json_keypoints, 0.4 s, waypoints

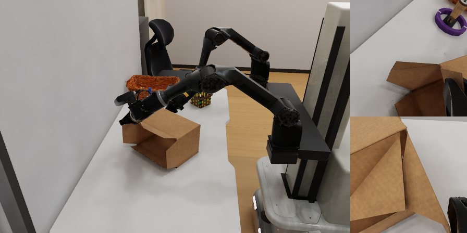R 457 -30 77, 67 57 -47, 52 -82 -26, 0. L 546 178 176, 29 -77 -57, -82 -51 27, 3. Camera 276 1183 758, 9 -87 -49, -99 -11 0
{"right": {"points": [376.9, -99.1, 133.8, 452.1, -22.3, 79.6, 462.4, -38.7, 74.4]}, "left": {"points": [511.0, 270.4, 244.7, 536.6, 172.6, 178.9, 555.1, 184.2, 172.9]}}

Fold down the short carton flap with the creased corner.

{"right": {"points": [362.9, -88.9, 120.1, 438.7, -13.9, 64.1, 449.0, -30.5, 59.5]}, "left": {"points": [510.0, 267.5, 244.8, 536.9, 170.2, 179.0, 553.3, 180.4, 173.7]}}
